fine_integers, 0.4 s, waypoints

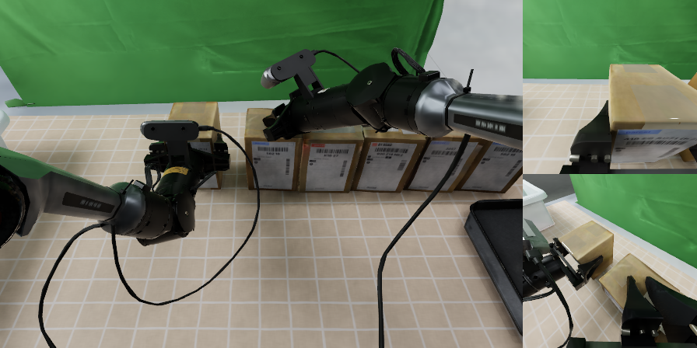R 470 -15 154, 58 56 -60, 69 -73 -1, 22. L 471 136 102, 97 -1 -24, -1 -100 0, 82. Camera 14 1 519, 67 2 -75, 0 -100 -2
46977,-1484,15368,-23609,-9344,-11768,2210,47104,13572,10218,24687,-142,19341,8211

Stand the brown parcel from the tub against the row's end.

46988,-1483,15388,-23600,-9337,-11795,2163,46744,13459,9366,24859,-346,19134,9980
